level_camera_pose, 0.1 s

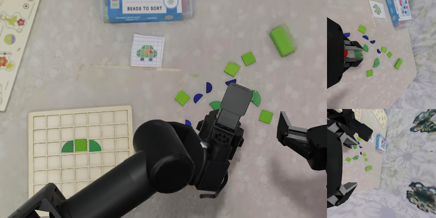R 256 860 202, -14 58 80, 99 1 16, 107. L 128 1050 218, 21 82 53, 92 1 -38, 24. Camera 1085, 0 97 22, 100 0 0
R564715301486558580599501516107 L532762304521582553592501462024

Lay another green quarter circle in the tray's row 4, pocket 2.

L528757304521582554593500463013
